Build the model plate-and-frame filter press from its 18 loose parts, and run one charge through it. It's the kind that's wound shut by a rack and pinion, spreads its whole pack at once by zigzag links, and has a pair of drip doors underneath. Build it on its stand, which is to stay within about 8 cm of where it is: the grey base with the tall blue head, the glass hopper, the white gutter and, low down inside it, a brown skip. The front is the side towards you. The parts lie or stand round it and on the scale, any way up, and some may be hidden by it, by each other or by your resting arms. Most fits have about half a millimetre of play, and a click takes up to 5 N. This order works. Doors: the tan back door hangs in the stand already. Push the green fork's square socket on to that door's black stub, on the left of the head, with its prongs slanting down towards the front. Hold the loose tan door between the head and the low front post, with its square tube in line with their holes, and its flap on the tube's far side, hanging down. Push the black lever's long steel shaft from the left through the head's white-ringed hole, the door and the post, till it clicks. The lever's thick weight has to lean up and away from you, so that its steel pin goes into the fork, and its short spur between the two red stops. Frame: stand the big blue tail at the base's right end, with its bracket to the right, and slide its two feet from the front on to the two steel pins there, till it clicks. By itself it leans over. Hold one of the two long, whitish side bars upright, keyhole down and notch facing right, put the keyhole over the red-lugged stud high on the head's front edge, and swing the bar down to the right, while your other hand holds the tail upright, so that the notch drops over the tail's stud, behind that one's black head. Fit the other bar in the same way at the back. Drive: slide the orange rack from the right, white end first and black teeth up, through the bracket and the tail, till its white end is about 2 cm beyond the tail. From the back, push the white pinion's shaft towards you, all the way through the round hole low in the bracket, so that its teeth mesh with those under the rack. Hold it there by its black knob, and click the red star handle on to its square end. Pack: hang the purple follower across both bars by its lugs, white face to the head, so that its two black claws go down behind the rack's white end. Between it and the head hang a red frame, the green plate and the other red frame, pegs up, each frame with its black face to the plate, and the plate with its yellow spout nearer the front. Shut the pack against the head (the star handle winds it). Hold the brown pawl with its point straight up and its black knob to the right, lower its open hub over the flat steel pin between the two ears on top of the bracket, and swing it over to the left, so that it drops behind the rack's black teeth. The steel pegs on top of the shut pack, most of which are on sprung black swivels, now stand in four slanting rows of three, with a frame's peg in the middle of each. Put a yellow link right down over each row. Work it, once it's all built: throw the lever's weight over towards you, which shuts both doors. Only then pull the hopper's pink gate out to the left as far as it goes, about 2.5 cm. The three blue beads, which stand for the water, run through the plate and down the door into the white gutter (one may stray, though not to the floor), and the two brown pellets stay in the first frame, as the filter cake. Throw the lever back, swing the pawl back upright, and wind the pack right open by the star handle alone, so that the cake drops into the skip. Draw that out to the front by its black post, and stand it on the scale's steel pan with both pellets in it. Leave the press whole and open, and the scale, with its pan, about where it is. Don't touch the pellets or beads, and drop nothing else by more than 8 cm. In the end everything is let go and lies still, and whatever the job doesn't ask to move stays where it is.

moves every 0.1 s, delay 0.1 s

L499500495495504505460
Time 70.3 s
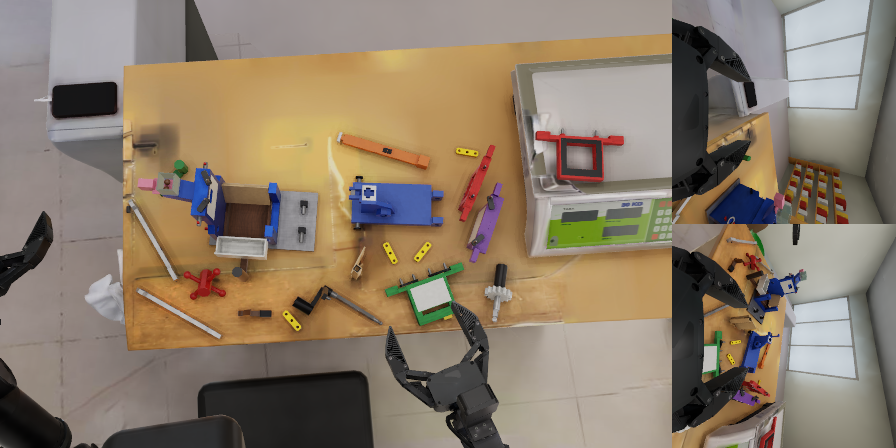C578 R533736270465529589593501536103e541698130 L370736314522528593597497478104e388763198

L499501490491507511460
L498497490490509514460
L502498491489511513460
L504496495490512513468
L505497498490512512478
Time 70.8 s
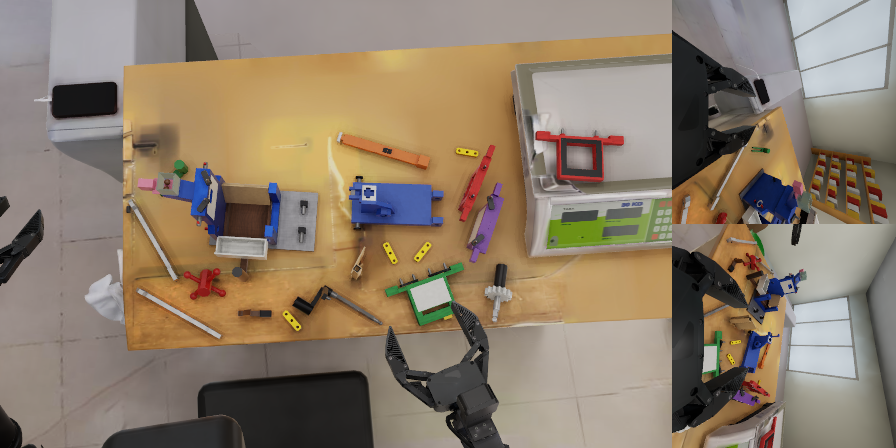C578 R533736270465529589593501536103e541698130 L371737310529547583593508463052e366755200

L508498500489512511490
L510497502489512511500
L513496506490513511500
L515496508491514510500
L517496510491514509500
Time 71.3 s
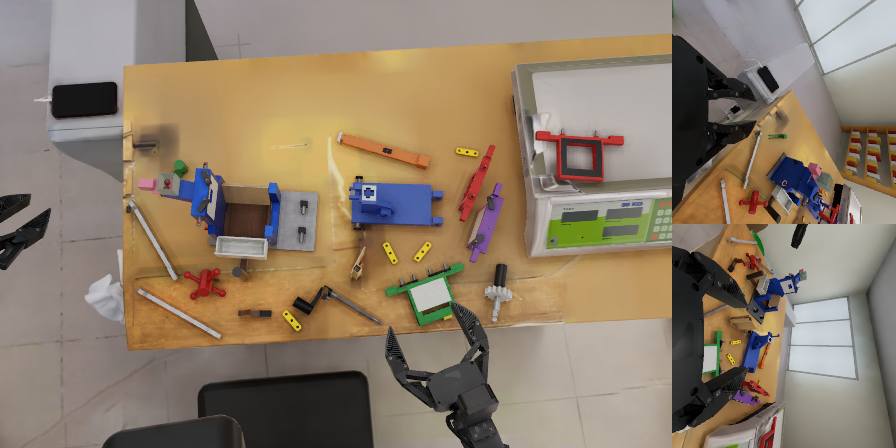C578 R533736270465529589593501536103e541698130 L378738310537567564579513441036e346737209

L519496513491514509500
L522495516491514509500
L523494518491514509500
L525494520492514509500
L526495522492514508500
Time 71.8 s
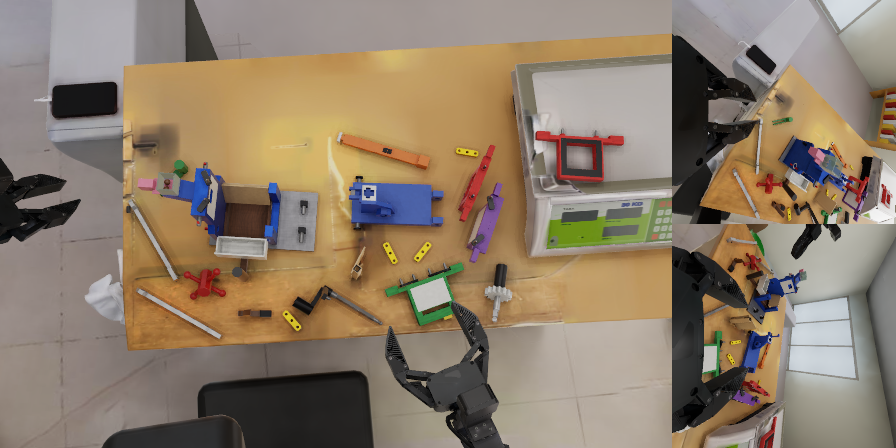C578 R533736270465529589593501536103e541698130 L390739316540583540559510420036e341718226

L528497524493514508500
L529498524493514509500
L520497516496509506500
L520498516496508506500
L524504518494510508500
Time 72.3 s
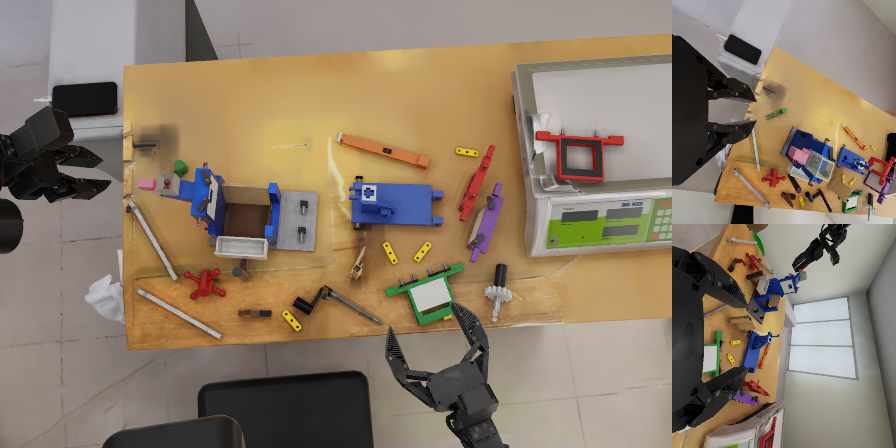C578 R533736270465529589593501536103e541698130 L401740325535592520540505408036e349704244

L522504514495509507500e522477524
L522504515496508507500e524476523
L522506519496509510500
L522506514497508508500
L521510513497508509500
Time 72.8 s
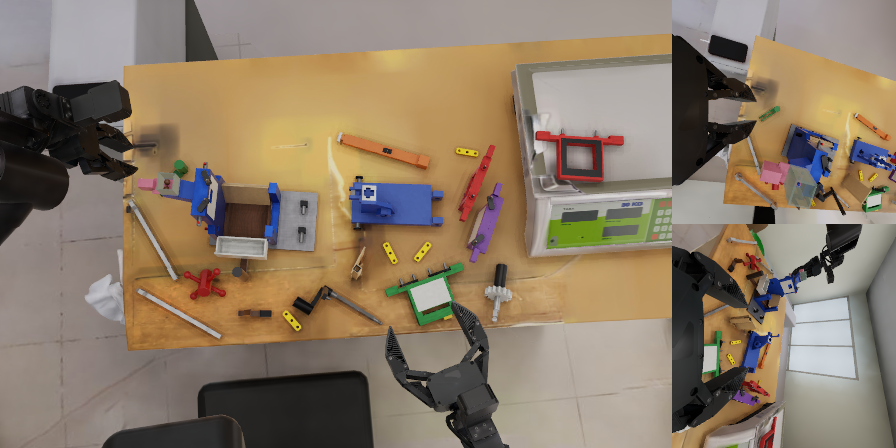C578 R533736270465529589593501536103e541698130 L412744332524597506525500403036e363695256

L521517514497509511500
L520515510497508509500e532486515
L516517506499507508500e524489510
L508517507501506509500
L511520503500506508500
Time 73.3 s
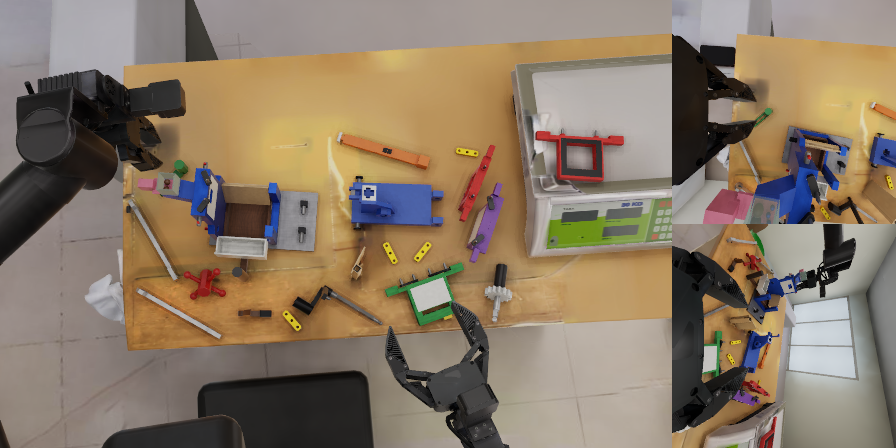C578 R533736270465529589593501536103e541698130 L420752337509600500512499401036e377691264

L509518503500505506500
L506513501500503504500
L502511500
L501510500500501501500e502497501
L500511500e502496501
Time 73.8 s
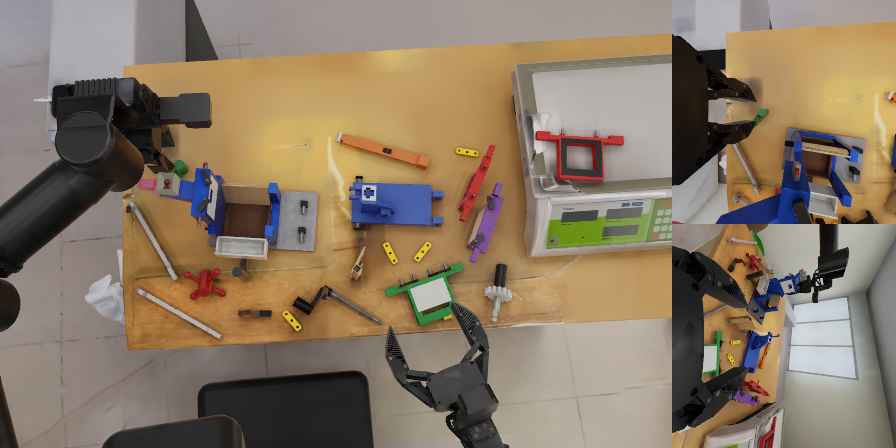C578 R533736270465529589593501536103e541698130 L423759338502600500506499400036e382693265

L499507501501501502500
L500506501
L502507499
L501509499500501501500
L501507499
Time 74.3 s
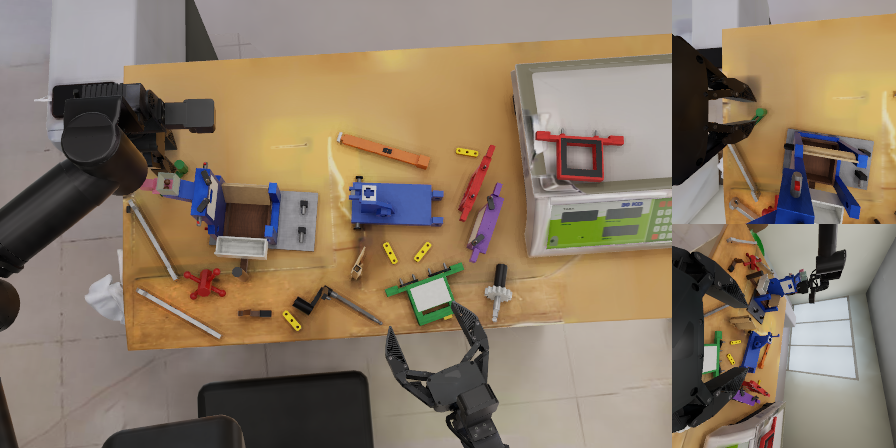C578 R533736270465529589593501536103e541698130 L423763338501600500505500400036e383692266

L501504500
hold
hold
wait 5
L500508499
L501515499
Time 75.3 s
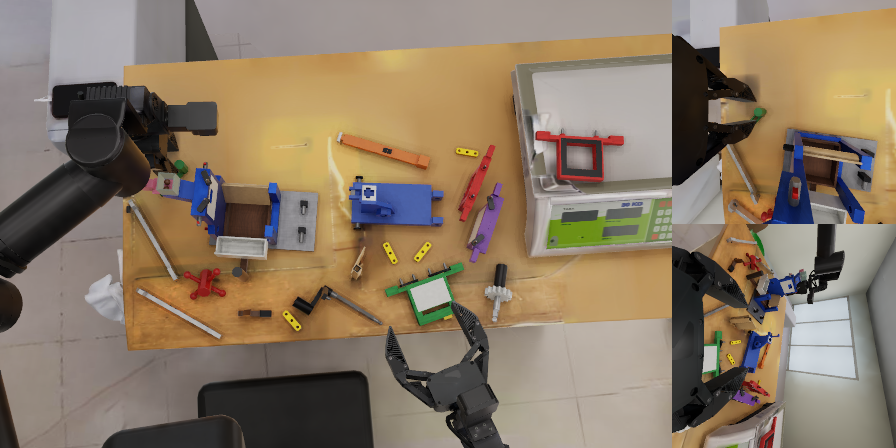C578 R533736270465529589593501536103e541698130 L423764338500600500505500400036e383693266

L501516498
L501513498
L500511499
L500509500
L500508500
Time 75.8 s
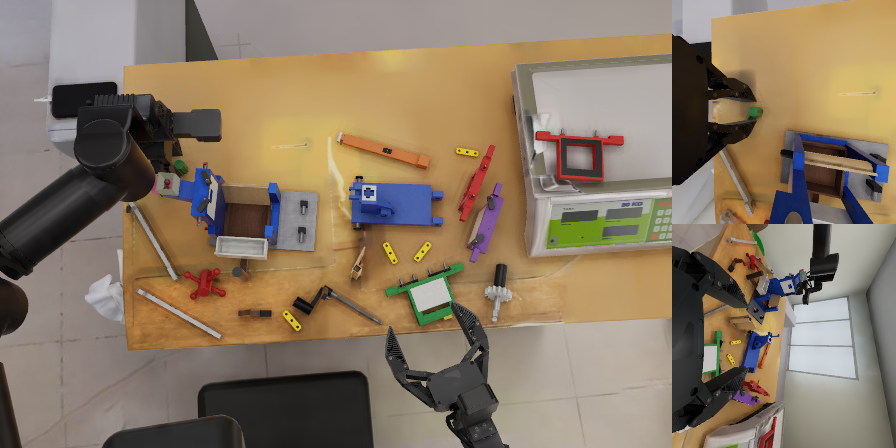C578 R533736270465529589593501536103e541698130 L424771338500600500505500400036e384696266

L501507500
L501507499
L500507499
L500504500500500499464
L500502500500499499464
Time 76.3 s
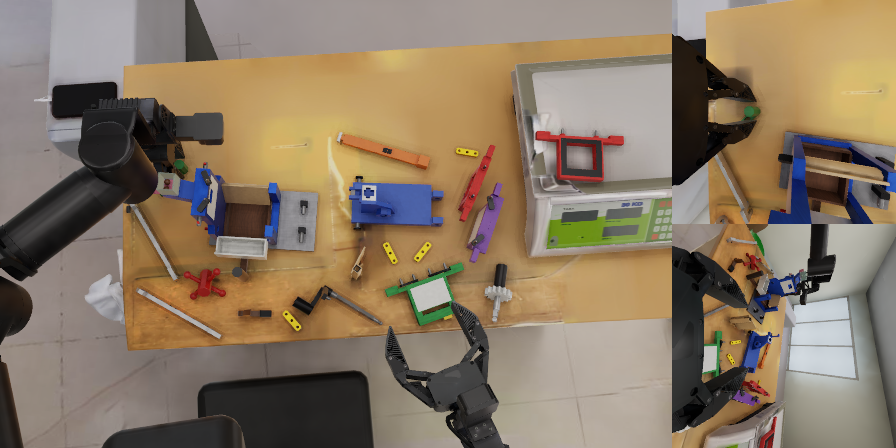C578 R533736270465529589593501536103e541698130 L424774338500600500504500400032e384698265

L499500500500499500474
L499500499500499500483
L499500499500500500483
L499500500500500500483
hold
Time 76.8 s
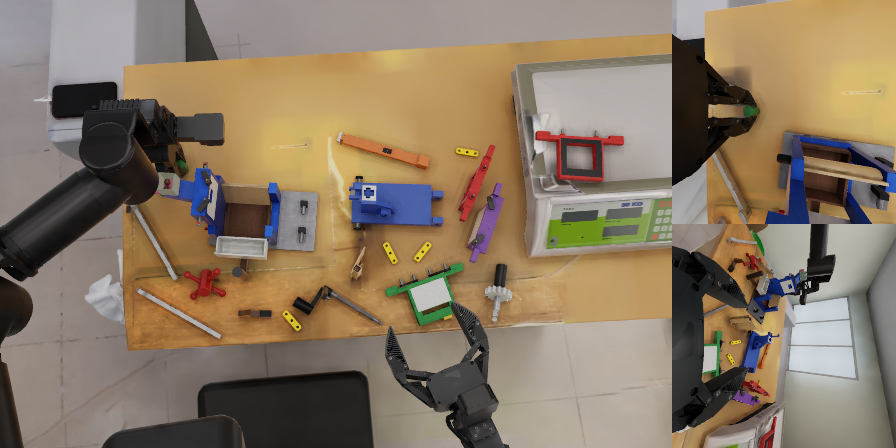C578 R533736270465529589593501536103e541698130 L424774338500600501505501400019e384698265

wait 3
L499488500
L499476500
L500475500500500492490
L501482499499501484490
L498489498499500481490
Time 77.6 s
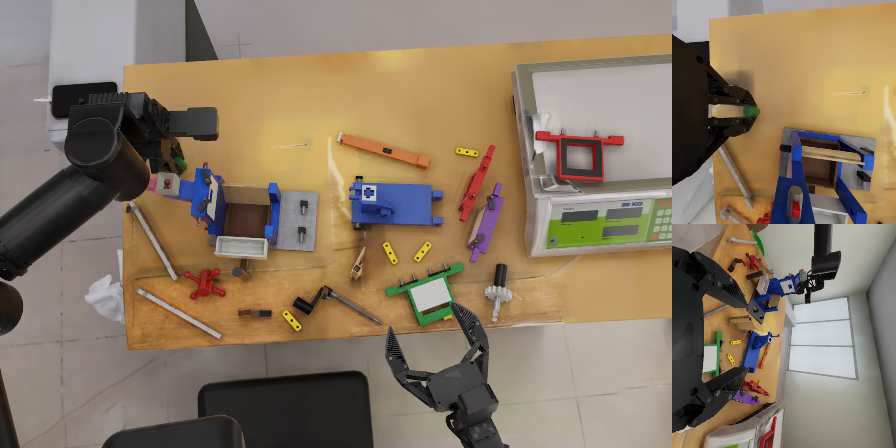C578 R533736270465529589593501536103e541698130 L425768337504600500504500400019e382696265

L499493495499499481490
L500495493498500480490
L499495494498500480490
L499496494498500481490
L499497493499500481490
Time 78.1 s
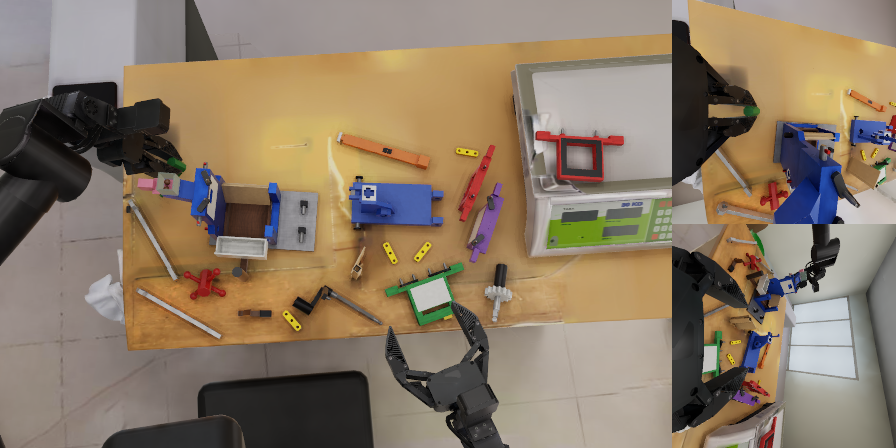C578 R533736270465529589593501536103e541698130 L426763335541591497501496400019e367702258

L500498493499499480490
L499498493498499481490
L499498493498500481490
L500498493498500481490e494524487
L500500492498500481490e497525488
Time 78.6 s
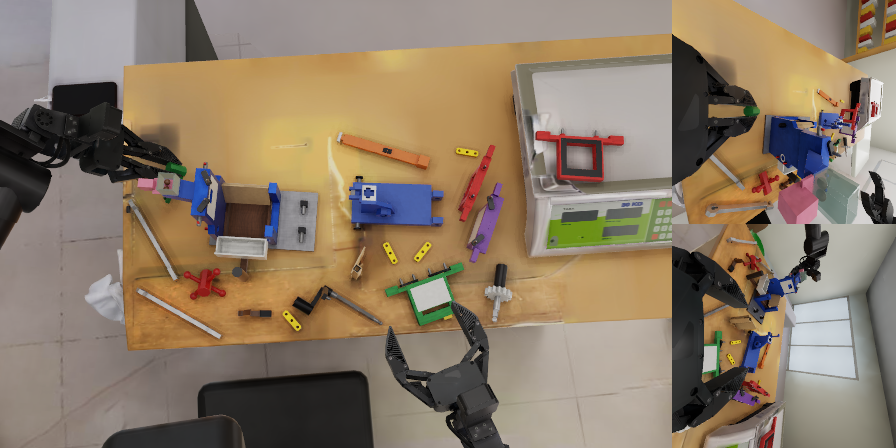C578 R533736270465529589593501536103e541698130 L427761332569572496499495400019e360710252

L502500492498500480490
L501500492498500480490
L502499493498500481490
L505500492498500481490
L505499492499500480490
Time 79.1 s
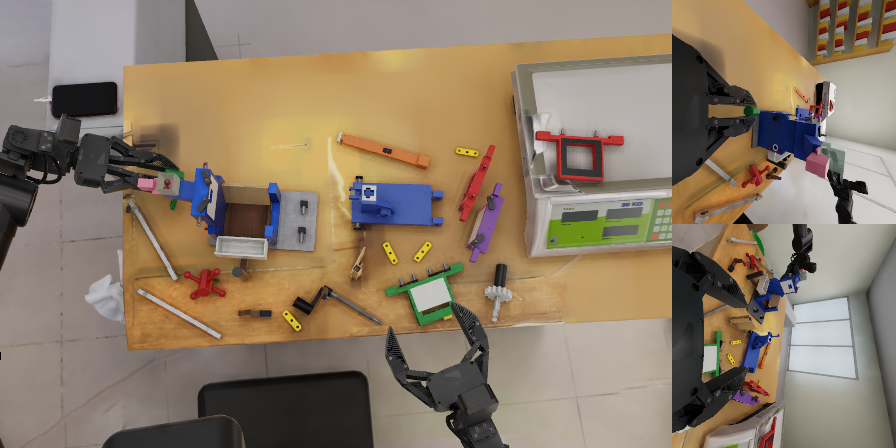C578 R533736270465529589593501536103e541698130 L428759329590544494496494400019e361721247

L505500493499500480490
L506500494498500480490
L509500494498500480490
L510499495498500480490
L512500497499500487490
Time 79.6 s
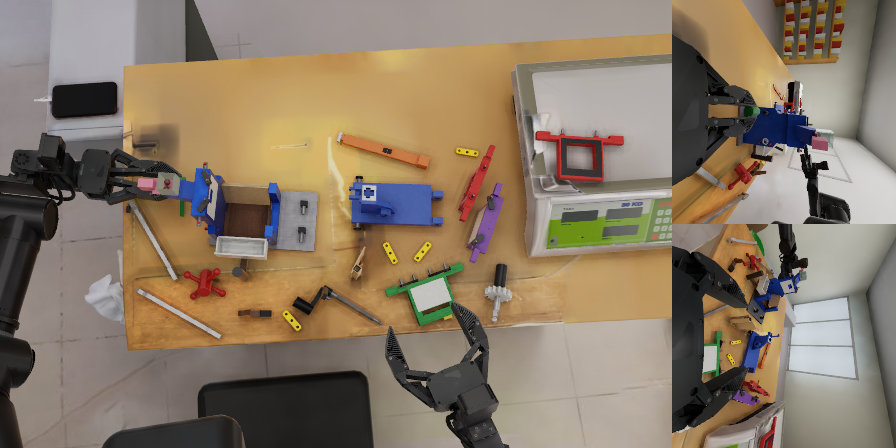C578 R533736270465529589593501536103e541698130 L430758325599510493494495400019e369730247

L513500500499500493490
L510497500500500496490
L509497500
L509497499
L508498499
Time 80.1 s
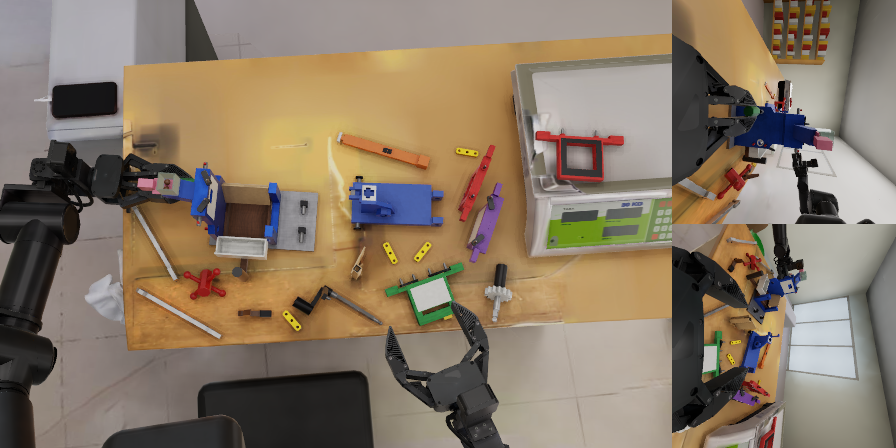C578 R533736270465529589593501536103e541698130 L435758325600501494494495400019e376733248

L506499499
L503500499
hold
hold
hold
